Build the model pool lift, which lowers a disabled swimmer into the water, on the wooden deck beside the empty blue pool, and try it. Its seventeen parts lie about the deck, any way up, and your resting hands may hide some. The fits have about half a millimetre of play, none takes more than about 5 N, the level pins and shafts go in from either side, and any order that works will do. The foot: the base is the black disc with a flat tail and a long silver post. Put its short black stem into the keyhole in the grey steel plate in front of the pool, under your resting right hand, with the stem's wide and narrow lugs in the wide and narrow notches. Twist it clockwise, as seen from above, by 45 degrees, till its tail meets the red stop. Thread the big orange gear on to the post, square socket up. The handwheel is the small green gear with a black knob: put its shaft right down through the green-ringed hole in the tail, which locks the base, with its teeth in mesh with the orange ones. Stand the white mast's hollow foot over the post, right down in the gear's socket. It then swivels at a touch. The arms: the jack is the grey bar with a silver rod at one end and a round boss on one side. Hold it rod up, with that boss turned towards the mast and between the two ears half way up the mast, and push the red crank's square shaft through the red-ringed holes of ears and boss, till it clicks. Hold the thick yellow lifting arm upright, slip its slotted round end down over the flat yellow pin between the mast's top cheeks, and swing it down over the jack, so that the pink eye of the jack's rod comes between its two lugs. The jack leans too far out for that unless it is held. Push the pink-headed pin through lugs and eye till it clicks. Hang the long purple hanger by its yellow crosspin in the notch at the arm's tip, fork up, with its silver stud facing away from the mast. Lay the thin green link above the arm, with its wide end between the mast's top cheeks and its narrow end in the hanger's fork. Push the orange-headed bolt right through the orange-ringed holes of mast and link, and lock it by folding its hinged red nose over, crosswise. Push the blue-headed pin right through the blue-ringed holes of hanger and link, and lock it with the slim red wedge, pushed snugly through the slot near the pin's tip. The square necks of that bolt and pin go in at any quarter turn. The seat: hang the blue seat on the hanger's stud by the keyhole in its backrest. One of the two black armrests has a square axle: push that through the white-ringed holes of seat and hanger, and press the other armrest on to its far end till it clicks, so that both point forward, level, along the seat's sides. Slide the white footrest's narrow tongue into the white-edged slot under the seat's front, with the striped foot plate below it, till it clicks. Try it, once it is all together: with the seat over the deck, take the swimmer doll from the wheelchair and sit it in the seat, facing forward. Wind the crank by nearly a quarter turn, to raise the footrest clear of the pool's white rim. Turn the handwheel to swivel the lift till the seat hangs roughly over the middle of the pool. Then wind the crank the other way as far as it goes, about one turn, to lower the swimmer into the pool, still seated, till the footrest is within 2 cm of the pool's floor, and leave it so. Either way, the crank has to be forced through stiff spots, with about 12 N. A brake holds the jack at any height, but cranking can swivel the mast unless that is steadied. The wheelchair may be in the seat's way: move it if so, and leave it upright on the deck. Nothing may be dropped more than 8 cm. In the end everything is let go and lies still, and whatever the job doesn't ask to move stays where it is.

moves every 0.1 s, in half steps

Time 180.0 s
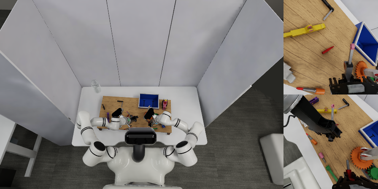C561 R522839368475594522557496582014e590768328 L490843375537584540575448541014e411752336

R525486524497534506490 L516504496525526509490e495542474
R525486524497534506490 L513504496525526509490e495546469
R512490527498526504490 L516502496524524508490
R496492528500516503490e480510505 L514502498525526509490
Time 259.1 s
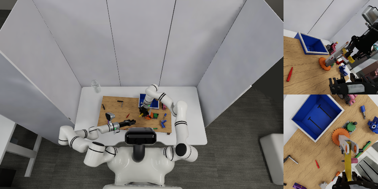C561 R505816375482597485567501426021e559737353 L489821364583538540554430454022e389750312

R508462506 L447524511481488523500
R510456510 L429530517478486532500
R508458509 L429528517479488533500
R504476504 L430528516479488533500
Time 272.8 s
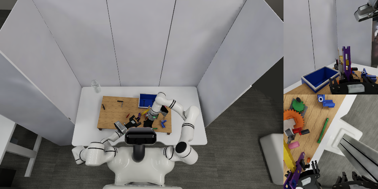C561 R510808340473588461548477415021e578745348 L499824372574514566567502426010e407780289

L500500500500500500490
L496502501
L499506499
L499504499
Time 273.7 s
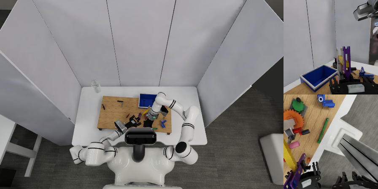C561 R510808340473588461548477415021e578745348 L499823371574518564565502424010e405778289

L496504501
L497508500
L501506499
hold
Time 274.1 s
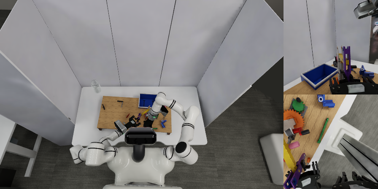C561 R510808340473588461548477415021e578745348 L498825371574518565565502424010e405778289

L503500500
hold
L500500500501500499490
L503500500507500493490
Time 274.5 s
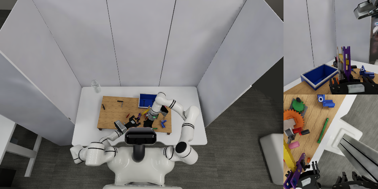C561 R510808340473588461548477415021e578745348 L498825372574517565566502424010e406779290

L506500503509500489490
L508498503513500485490
L510498505515500484490
L510498502509502489490
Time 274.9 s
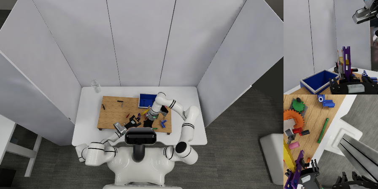C561 R510808340473588461548477415021e578745348 L499825373575504566566502425010e411782293

L506498500
hold
hold
hold
L500500497500500500514
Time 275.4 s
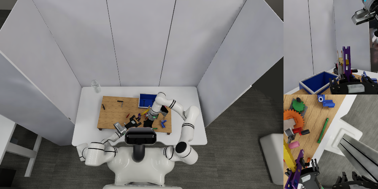C561 R510808340473588461548477415021e578745348 L500825373576503565565502424011e412782293

L501498499500500500508
L499498499500500500506
L496496498
L496498498
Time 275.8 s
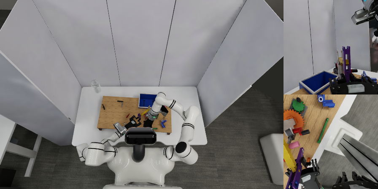C561 R510808340473588461548477415021e578745348 L500825372576503565565502424018e412782293

hold
hold
hold
hold
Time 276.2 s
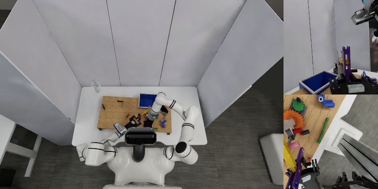C561 R510808340473588461548477415021e578746348 L499825372576503565565502424018e411782293

R513522505500496508500 L479498481
R522544509501492516500 L459498465499500501500
R531556512498496515500 L456506467491504517500
R529554511498496515500 L467510476486510529500
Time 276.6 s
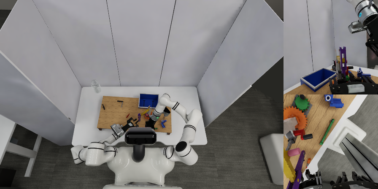C561 R514816342466585459556483419021e583751344 L494824366577510563563503422018e404777290

R524546508498498513500 L472516488485510533508e434442512
R518538505500498511500 L476520495483510535508
R510522502498498507500 L485514495485510533505
R506510500 L485514498486510535500
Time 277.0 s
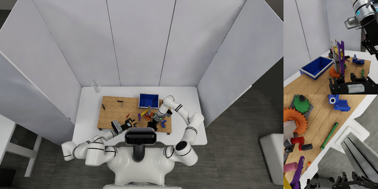C561 R517822343461582458558487420021e586755340 L490827364576535555555509417025e394766293

L486514497485510533500
L485512498485512533500
L485516498485512533500
L486514499486512535500
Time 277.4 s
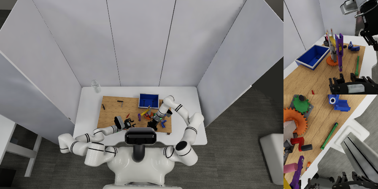C561 R517822343461582458558486420021e586755340 L488830363569558543546511412025e390758304

L487514498485512533500
L489514500486512532500
L487518498487512534500e523468574
L490518495486512532500e534472575
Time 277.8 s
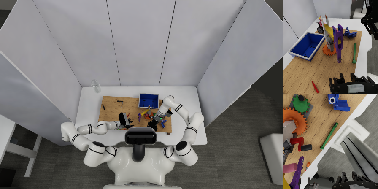C561 R517822343461582458558486420021e586755340 L485834362556577531536511407025e393750319

L492520494483510532500
L492520497485512533500
L493522496486512532500
L493522496486512532500
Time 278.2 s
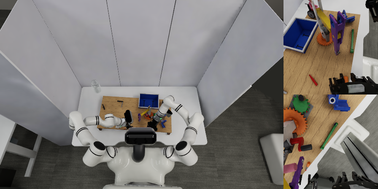C561 R518822343461582458558486420021e586755340 L482839361537591518527507404025e404744334

L493522493486512529500
L497516494488510525500
L497514494489508521500
L502506496494506511500
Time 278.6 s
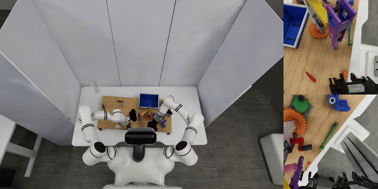C561 R518822343461582458558486420021e586755340 L481843360523597508520504402025e415741343

L499506496494504508500e521506508
L496510496494504511500e526508511
L499510496494504514500
L500508494494506514500
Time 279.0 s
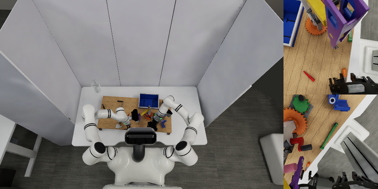C561 R518822343461582458558486420021e586755340 L480845360514599504518501402025e420742345

L499508496494504511500
L500504497497502506500
hold
hold
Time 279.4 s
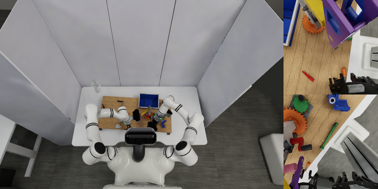C561 R518822343461582458558486420021e586755340 L479845360511599502516500401025e424742346

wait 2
L504516499
L504528499
L504528499497498500500
L504524499
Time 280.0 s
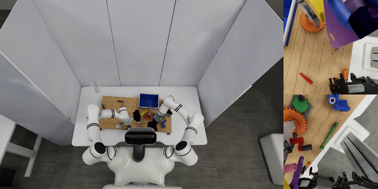C561 R518822343461582458558486420021e586755340 L480850360511599501517500401025e425745346

L504520499
L499520496
L490520493
L489518491
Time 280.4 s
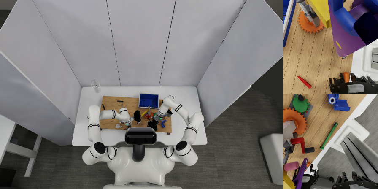C561 R518822343461582458558486420021e586755340 L481853360511599501517499401025e427747345

L497514497e499520493
L499514499e497522491
L496512496
L497508497500500500490
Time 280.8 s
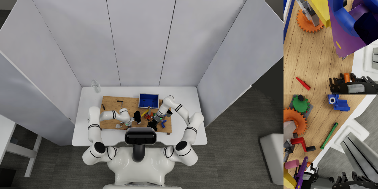C561 R518822343461582458558486420021e586755340 L481855360511599501517499401024e427750344

L497506497500500500490
L497504497500500500478
L497504497499500501483
L497504497499500501487
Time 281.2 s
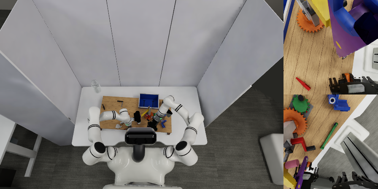C561 R518822343461582458558486420021e586755340 L481855360511599501517499401014e426750344

L497502497499500501487
L497502497500500500487
L497502497
L497502497
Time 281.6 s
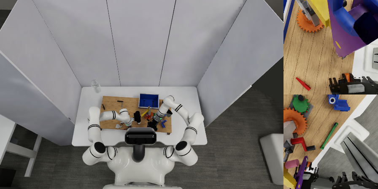C561 R518822343461582458558486420021e586755340 L481855360511599502517500401014e426750344

L497502497
L497502497
L497502497
L497502497
L497502497
L497502497
L496478498499502501490
L494452500499504501490
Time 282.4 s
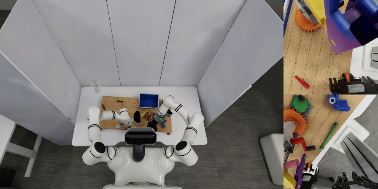C561 R518822343461582458558486420021e586755340 L481852359511599500516498401014e426749345

L494452511501518499490
L487468515503530500490
L483482514500532500490
L487488515501536499490
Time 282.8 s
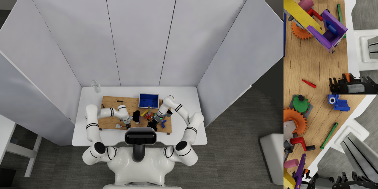C561 R518822343461582458558486420021e586755340 L478847360511599498493499400013e424744346

L482492516501534499490
L484492515500534500490
L484490515500534500490
L485490514501536499490
